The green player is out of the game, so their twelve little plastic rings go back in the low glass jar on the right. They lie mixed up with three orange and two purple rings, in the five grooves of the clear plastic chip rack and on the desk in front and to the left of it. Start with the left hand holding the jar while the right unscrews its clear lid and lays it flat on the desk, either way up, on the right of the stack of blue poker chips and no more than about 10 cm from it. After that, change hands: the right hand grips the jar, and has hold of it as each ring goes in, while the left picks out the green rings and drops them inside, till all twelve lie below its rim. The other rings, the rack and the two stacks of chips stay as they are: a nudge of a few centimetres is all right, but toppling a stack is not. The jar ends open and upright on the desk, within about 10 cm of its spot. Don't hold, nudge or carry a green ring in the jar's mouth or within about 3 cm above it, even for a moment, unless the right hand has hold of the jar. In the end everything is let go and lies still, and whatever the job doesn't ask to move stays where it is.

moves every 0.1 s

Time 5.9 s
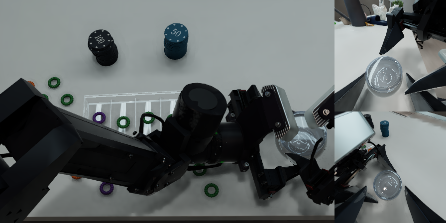C563 R544662320448569550576511564084 L535665319591538516517502401088

R498502507 L504505503
R498502507 L502502503
R498503508 L501500503
R499502507 L501500502
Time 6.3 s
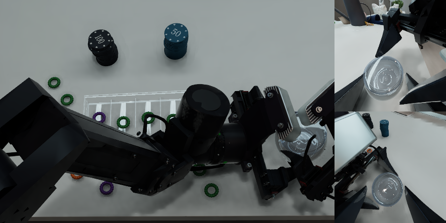C563 R542663321448569550576511564084 L536666320591538516517502401088

R500500505 L500500502501498499460
R501499503 L500500501501499499460
L500499502500499499460
R502501500 L500500501500499500460
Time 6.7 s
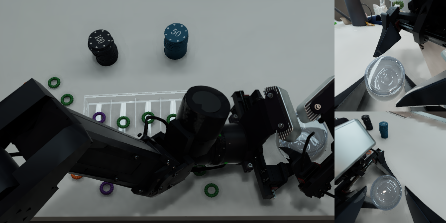C563 R542663322448569551576511564083 L536666320591538518518502402075

R502502500 L500500501500499500460
R502502500500501500460
R501501500500500500460
R501500501500500500460
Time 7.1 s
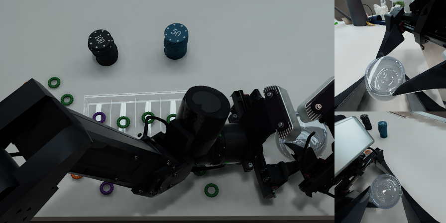C563 R543663322448569551577510563066 L536666320591538518519502402075

R500500500500500500460
R500500500500500500460
R500500500500500500460
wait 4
R500500500500492500490
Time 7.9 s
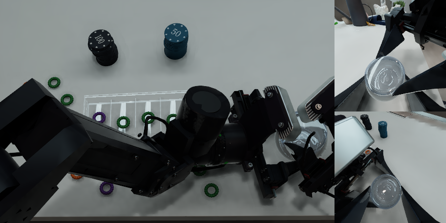C563 R542663322448569551576511564066 L536666320591538519519502402075

R500500500500484500490
R499500498500479500490
R499501498500478500490
R499501497500478500490 L500500498
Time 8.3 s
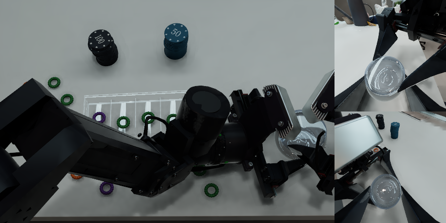C563 R542663324436568536558511581066 L536666321591538520520502402075

R499500497500478499490 L500500498
R499500496500478499490 L500500497
R499501496500478500490 L500500497
R499501496500477500490 L500500497
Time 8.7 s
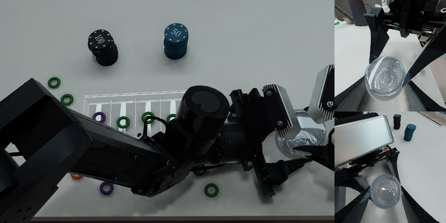C563 R541663324430568520538512592066 L536666321591538520520502402075

R499501496500477500490 L501500497
R500501496500478500490 L501500497
R500501495500478500490 L501500496
R500501495500478499490 L501500496
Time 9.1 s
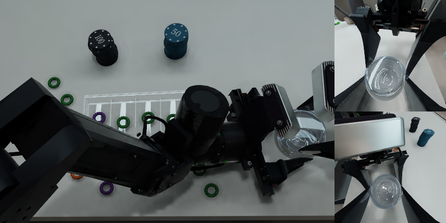C563 R540663325426568497507512599066 L536666321590538520521502402075

R500501495500478499490 L501500497
R501501495500478500490 L501500497
R501501495500478500490 L501500497
R501501495500478499490 L501500497
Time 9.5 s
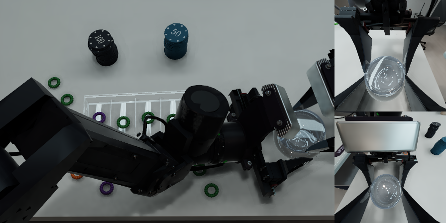C563 R539663325429567478481512597066 L536666321591538520520502402075

R501501496500477499490 L501500497
R501501496500477499490 L501500497
R501501496501477499490 L501500497
R501502496501477499490 L501500498
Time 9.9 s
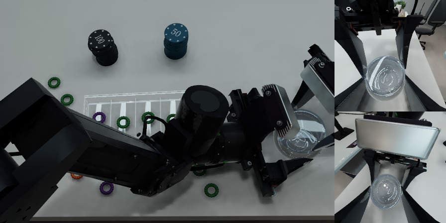C563 R538663325437567461458513590066 L536666321591538520520502402075

R501502496501478500490 L501500498
R501500497500486500490 L501500498
R501499498500493500490
R501496499
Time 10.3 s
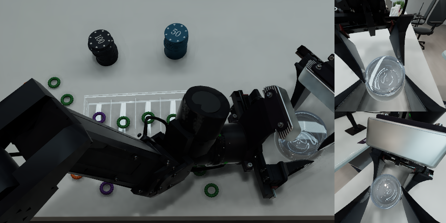C563 R538663324445567450442513580066 L536666320591538519519502402075

R500492500
R499487501
R498482501 L499500502
R498485501 L499500502
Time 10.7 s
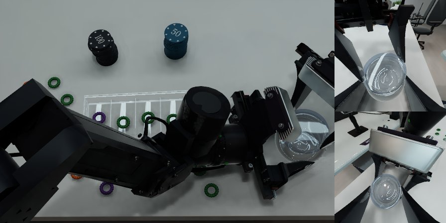C563 R538660324447567449441514579066 L536666319591538518518502402075

R498490501 L499500502
R499495500 L499500504
R501497498 L496500510501496500490
R501497498 L496500510501496500490
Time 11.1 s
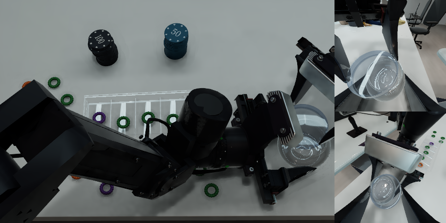C563 R538659325445567450442512580066 L537666318592537515515502401075

R500497498 L497500510501496500490
R500497498 L498500508501496500490
R501497498 L499500505
R501498498 L500500503
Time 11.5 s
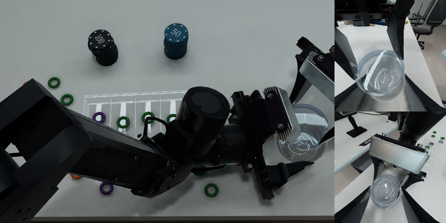C563 R538658324445567450441512580066 L536666320591538518519502402075

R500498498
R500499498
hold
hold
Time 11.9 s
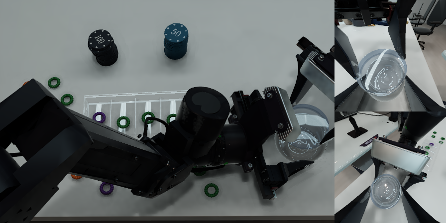C563 R538658324446567450441512580066 L536666320591537519519503402075

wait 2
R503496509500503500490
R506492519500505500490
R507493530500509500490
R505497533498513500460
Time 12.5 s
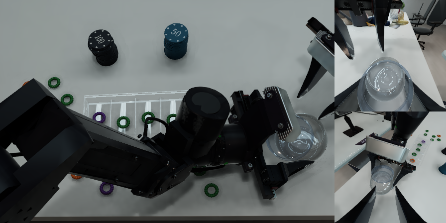C563 R541656331444569454445511583042 L536666320591537519519503402075

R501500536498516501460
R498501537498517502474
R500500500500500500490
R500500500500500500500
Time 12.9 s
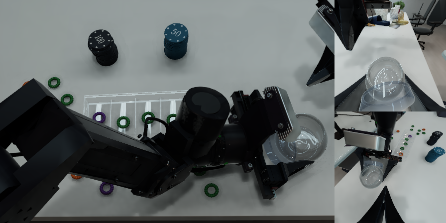C563 R542656339438568461457513589000 L536666320591537519519503402075

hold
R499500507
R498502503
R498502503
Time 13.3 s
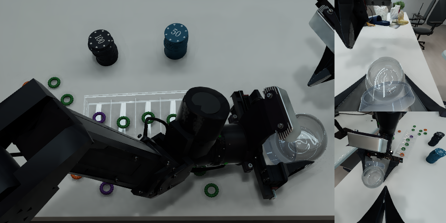C563 R542655339439569461457512589000 L536666320591537519519503402075

R499501498498508503514
R499500493496516504507
R500496492496520505505
R499493494497521506500
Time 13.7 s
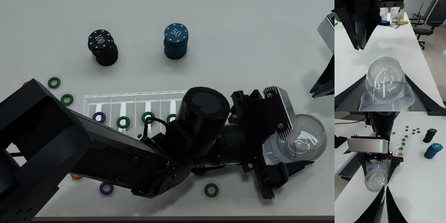C563 R544655335430565469473517595006 L536666320591537519519503402075

R498495495497521506500
R497496496497521506500
R497496497497521506507
R497496497496520506507
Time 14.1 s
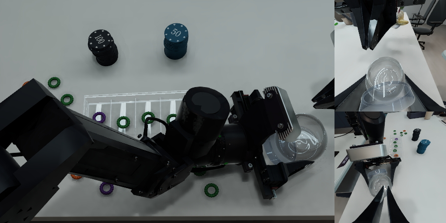C563 R544655330421560484497522598011 L536666320591537519519503402075

R497495498496520507507
R497495498496521507500
R497495498496521507500
R497495499496521506500
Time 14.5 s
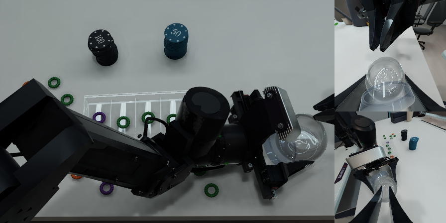C563 R544655326417555501521529593016 L536666320591537519519503402075

R496495499497520507505
R496495499497520507505
R496495499497520507505
R495495500497520506500
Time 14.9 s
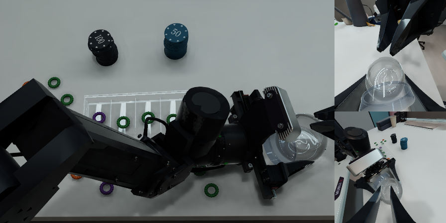C563 R544655323415550518539536585021 L536666320591537519519503402075

R496496500496521505500
R496496500496521505500
R496497500497521505500
R495497500497521505500
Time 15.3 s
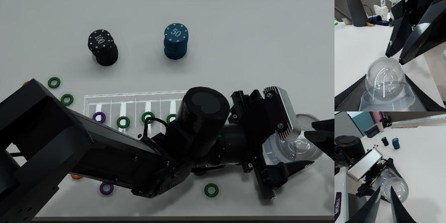C563 R542655318420548537558544568022 L536666320591537519519503402075

R495496500497521505500
R495496500498520505500
R497496502499515504500
R497496503500510503500
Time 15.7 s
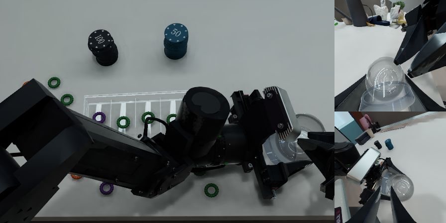C563 R540656315427548549569550553022 L536666320591537519519503402075

R496495502502507502500
R495495501502505501500
R495495501503505501500
R496496501503504501500
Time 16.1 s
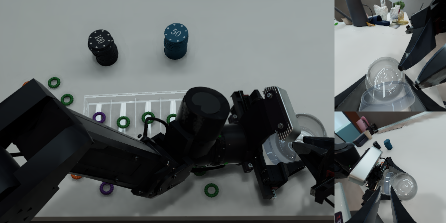C563 R538657313430548553571551548022 L536666320591537519519503402075

R498496503503503501500
R500493505503502501500
R500493505503501501500
R499494505503501501500
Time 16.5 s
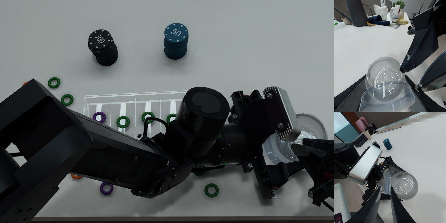C563 R538657313430548554572551547022 L536666320591537519519503402075

R499494505503501501500
R500494505503501501500
R500496503
R500498502
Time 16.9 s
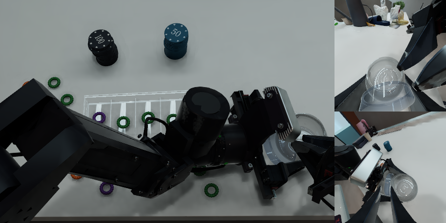C563 R538656314430546555571551548022 L536666320591537519519503402075

hold
hold
hold
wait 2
R497502502
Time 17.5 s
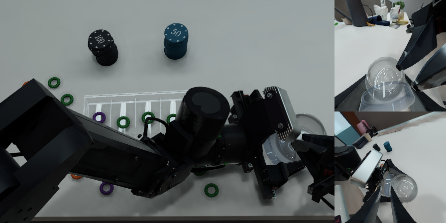C563 R537656315430546555571551548022 L536666320591537519519503402075

R495504504500499500500
R495504505
R495503505
R495503504501499499500
